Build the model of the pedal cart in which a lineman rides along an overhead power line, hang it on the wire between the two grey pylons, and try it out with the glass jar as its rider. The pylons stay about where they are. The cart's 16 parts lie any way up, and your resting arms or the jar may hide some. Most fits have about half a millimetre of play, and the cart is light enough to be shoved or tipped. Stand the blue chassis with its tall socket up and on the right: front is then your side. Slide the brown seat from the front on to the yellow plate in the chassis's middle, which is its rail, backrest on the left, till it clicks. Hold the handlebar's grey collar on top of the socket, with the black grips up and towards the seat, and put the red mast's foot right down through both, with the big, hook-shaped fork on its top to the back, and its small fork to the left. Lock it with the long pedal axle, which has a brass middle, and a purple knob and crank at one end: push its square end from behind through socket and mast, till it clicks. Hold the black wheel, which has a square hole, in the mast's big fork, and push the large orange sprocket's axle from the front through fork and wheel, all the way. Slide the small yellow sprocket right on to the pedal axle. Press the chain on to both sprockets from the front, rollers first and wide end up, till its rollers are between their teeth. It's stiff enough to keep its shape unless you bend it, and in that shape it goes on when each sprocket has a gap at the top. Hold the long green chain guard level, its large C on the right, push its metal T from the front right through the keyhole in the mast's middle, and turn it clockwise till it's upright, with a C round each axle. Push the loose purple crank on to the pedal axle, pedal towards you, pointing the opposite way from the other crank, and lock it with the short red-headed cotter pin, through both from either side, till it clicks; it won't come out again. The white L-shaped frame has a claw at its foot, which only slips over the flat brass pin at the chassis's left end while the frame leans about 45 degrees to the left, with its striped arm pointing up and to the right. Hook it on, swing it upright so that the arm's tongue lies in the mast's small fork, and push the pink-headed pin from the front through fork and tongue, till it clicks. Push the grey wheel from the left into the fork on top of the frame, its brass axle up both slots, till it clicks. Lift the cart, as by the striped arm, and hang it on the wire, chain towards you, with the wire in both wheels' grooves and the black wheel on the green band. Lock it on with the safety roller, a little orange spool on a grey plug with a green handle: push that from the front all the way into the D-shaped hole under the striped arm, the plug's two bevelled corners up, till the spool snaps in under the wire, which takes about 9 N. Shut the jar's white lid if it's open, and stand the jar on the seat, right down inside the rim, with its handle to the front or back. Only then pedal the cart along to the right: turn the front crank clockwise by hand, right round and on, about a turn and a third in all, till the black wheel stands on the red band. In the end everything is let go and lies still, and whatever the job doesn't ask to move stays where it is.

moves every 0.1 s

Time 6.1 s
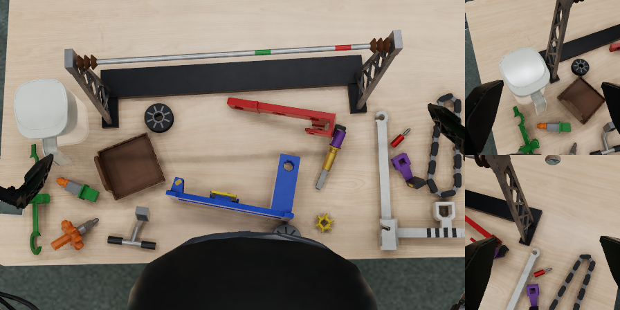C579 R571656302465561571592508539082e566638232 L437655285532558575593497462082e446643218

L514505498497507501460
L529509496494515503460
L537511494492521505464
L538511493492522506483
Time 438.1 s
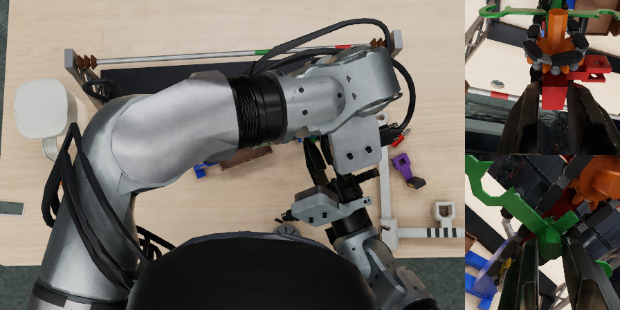C579 R527671293465497594575439526016e559642219 L523652300491596526406500466020e485596273

R500501500492500520490
R500500500492500520490
R500501500492499521490
R500501500492499521490
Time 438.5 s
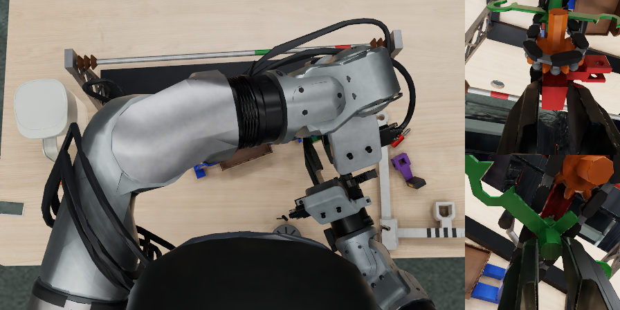C579 R527671293465498594587462532016e558642219 L523652300491596526406500466020e485596273

R500501500492499521490
R500501500492500521490
R500501500492500521490
R500501500492500520490
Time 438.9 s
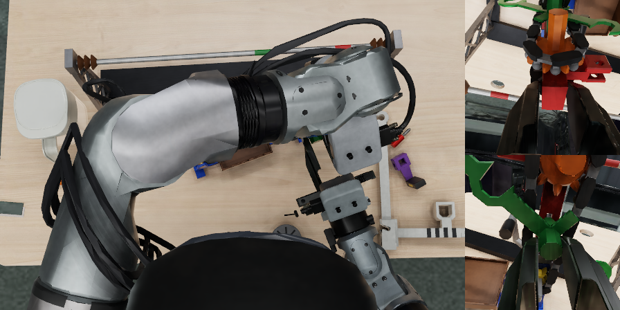C579 R527671293465498594593489534016e557643219 L523652300491596526406500466020e485596273

R500501500492499520490
R500501500492499520490
R500501499492500521490
R500501499491500521490
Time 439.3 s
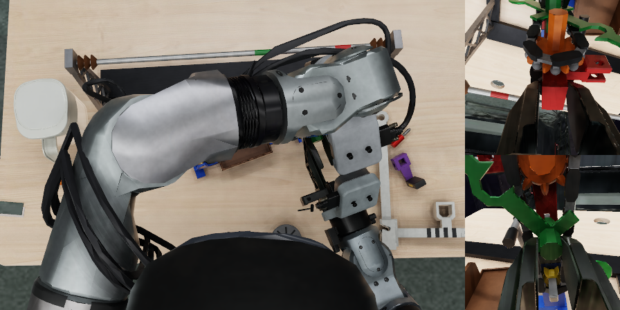C579 R527671293465498594593515535016e556643219 L523652300491596526406500466020e485596273

R500501499491500521490
R499501499492499520490
R499501499492499520490
R499501499492499521490
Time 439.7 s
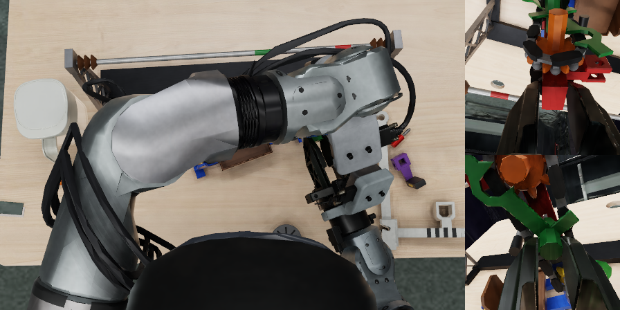C579 R527671293465498594585541533016e556643218 L523652300491596526406500467020e485596273

R499501499491499521490
R499501499491499521490
R499501499492499520490e496500493
R499501499492499520490e496500493
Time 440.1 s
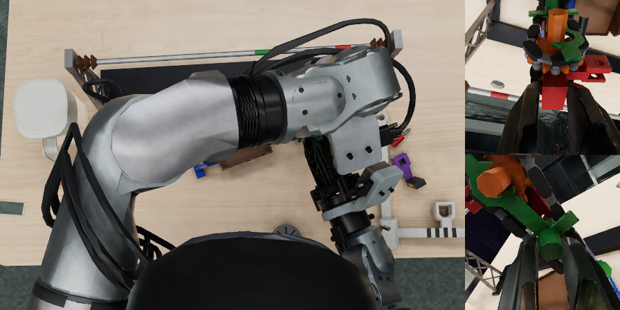C579 R527671293465498594571564528016e555643217 L523652300491596525406500467020e485596273

R501502500494500514490
R499501500496499510490
R500501499498500504490
hold
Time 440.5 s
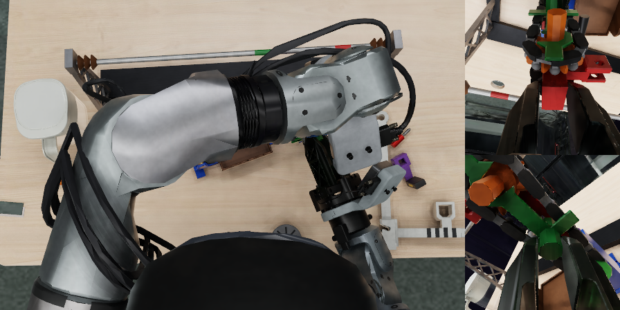C579 R527671293465498594564573525016e555643216 L523652300491596525406500467020e485596273

hold
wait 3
R499500500
hold
R500500501500500500519
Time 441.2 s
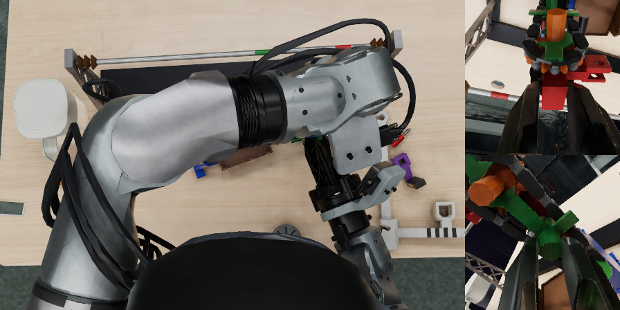C579 R527671293466498594563573525017e555643215 L523652300491596525406500467020e485596273

R500500501500500500519
R500500500500500500515
hold
hold
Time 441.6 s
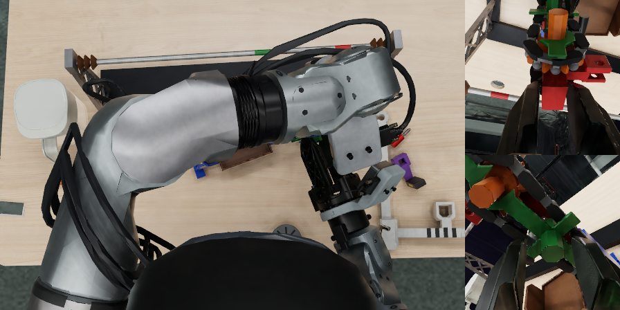C579 R527671293466498594563573525034e555643215 L523652300491596525406500467020e485596273

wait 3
R501501499
R502501494
R504501490
R506500485
R507499482
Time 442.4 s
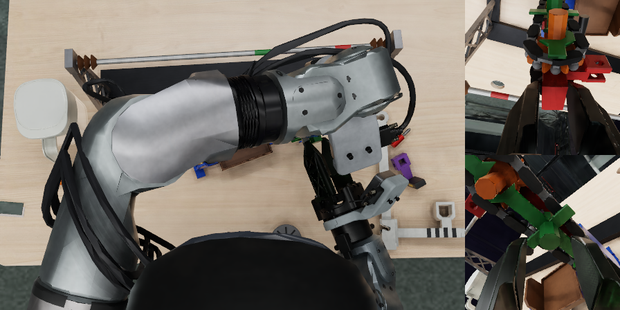C579 R528671289466499594563574524034e555642213 L523652300491596525406500467020e485596273

R507499483
R505499486
R516500493498501500500
R527500498495503500500
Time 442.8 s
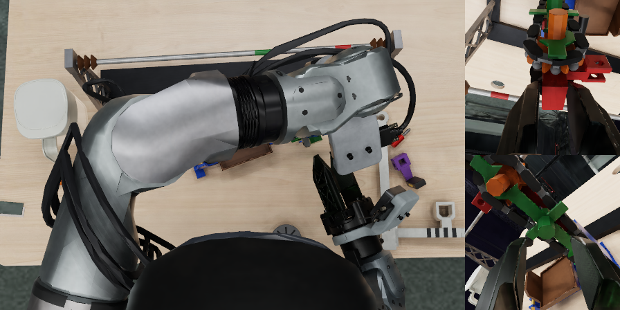C579 R532671285466499594564574523034e557640209 L523652300491596525406500467020e485596273

R537501500491506499500
R541501501489510499500
R539501501490510500500
R538501500489513500500
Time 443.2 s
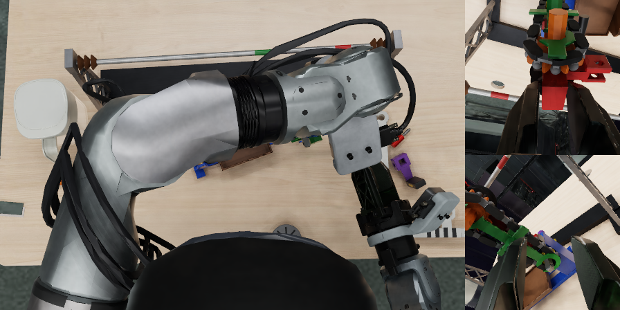C579 R545672285476512596566575507034e564636206 L523652300491596525406500467020e485596273

R539501499487516499500
R537501497487519498500e502490485
R533500497487519497500e499493487
R530501496487520497500
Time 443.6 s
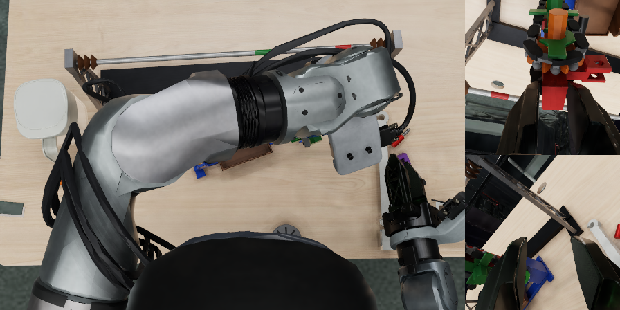C579 R557673284498528596565573479034e565633202 L523652300491596525406500467020e485596273

R526501495488518496500
R523502494488519497500
R521502493488519497500
R519503492487519497500
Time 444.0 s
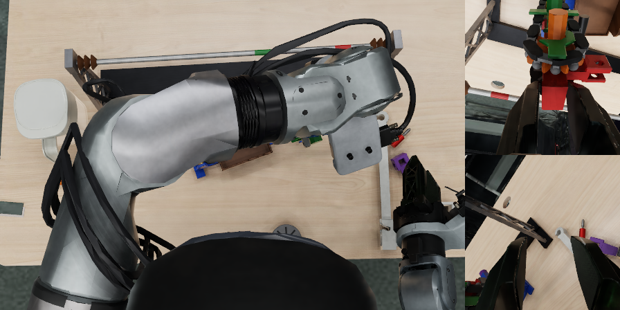C579 R564674282520543588559567454034e563633201 L523652300491596525406500467020e485596273

R518503490487519497500
R516504490487519498500
R515504490488519498500
R513505490487519498500
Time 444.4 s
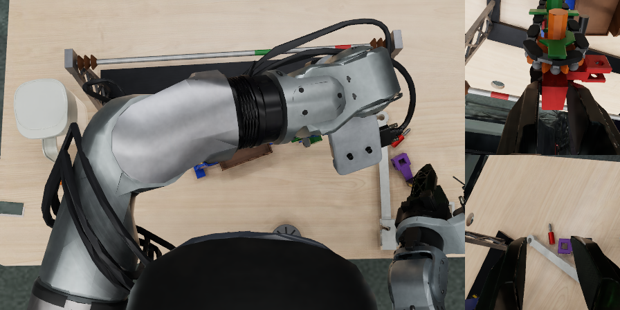C579 R569677278540556572545557431034e560635201 L523652300491596525406500467020e485596273

R512507488487519497500
R510508487486518497500
R509510486485518497500
R508513484484517498500
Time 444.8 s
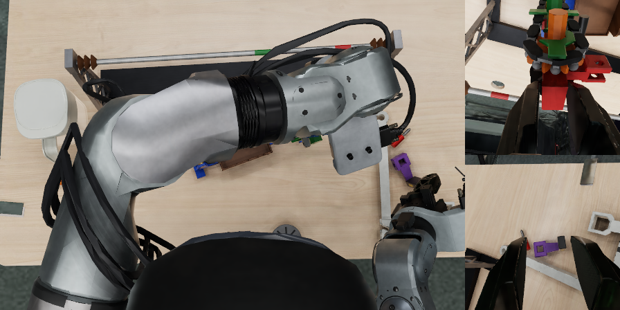C579 R571680274554567551528543414034e556639206 L523652300491596525406500467020e485596273

R507515483483517498500
R506518481482516498500e483510513
R505520480482515497500e481510514
R504521479482513497500
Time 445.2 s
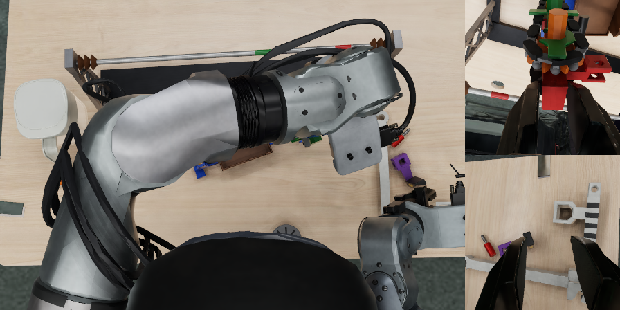C579 R571686268561575525510525404034e550643211 L523652300491596525406500467020e485596273

R503520482484510496500
R502518484486507497500
R502512489491505498500
R502509491493503498500
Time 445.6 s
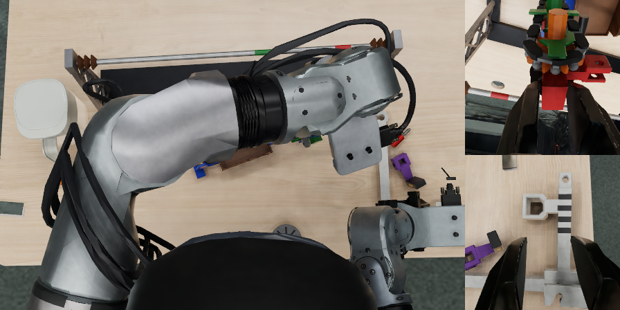C579 R571692263564576510503511401034e548644214 L523652300491596525406500467020e485596273

R500508493494502498500
R500508494495502498500e488502503
R500507495495501498500e487502503
R502505496496501498500
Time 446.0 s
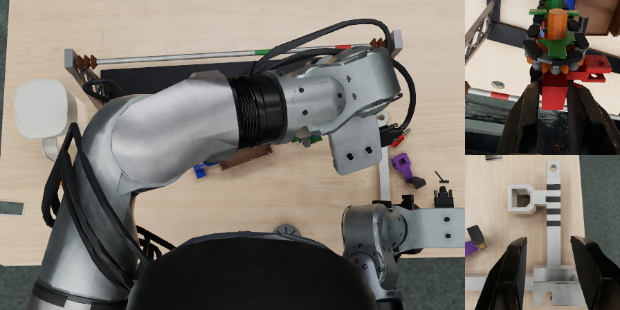C579 R570695261564577503499504400034e544645215 L523652300491596525406500467020e485596273

R503504497496500497500
R501506496496500498500
R500504498497499498500e501500503 Le499500500
R500502499
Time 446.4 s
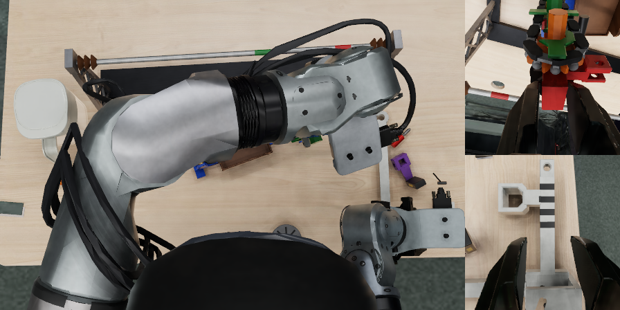C579 R571696260565576499499500400034e543645216 L523652300491596525406500467020e485596273

hold
hold
hold
hold
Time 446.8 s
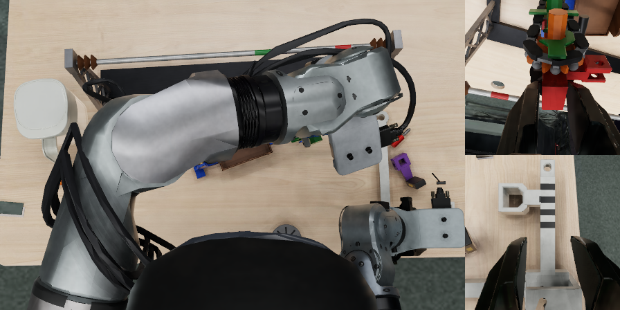C579 R571697260565576500499500400034e544645216 L523652300491596525406500467020e485596273

hold
hold
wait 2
R506505500
R510511500499501500500
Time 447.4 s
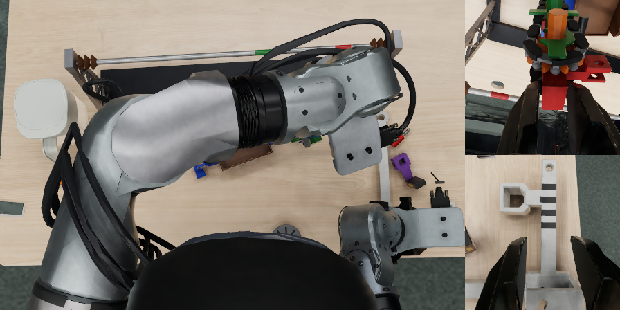C579 R571697260566575500500500400034e544645217 L523652300491596525406500467020e485596273

R508510500
R508510498
R507509498
R508509498
